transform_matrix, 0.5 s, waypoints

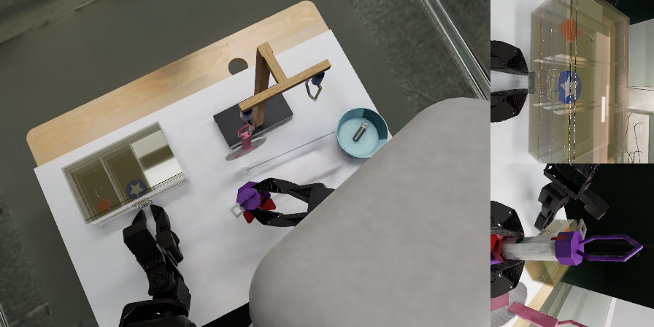R 225 13 185, 57 73 -39, 81 -57 11, 30. L 318 231 24, 74 1 -67, 1 -100 0, 17. Camera 157 65 1023, 16 -8 -98, -44 -90 0
right matrix: 0.137 0.813 0.566 0.225 0.378 -0.571 0.729 0.013 0.916 0.114 -0.385 0.185; gripper: 0.030
left matrix: 0.669 0.014 0.743 0.318 0.007 -1.000 0.012 0.231 0.743 -0.002 -0.669 0.024; gripper: 0.017

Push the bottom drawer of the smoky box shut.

right matrix: 0.275 0.837 0.472 0.231 0.338 -0.544 0.768 0.002 0.900 -0.052 -0.433 0.198; gripper: 0.000
left matrix: 0.668 0.014 0.744 0.319 0.010 -1.000 0.011 0.231 0.744 0.000 -0.668 0.024; gripper: 0.016
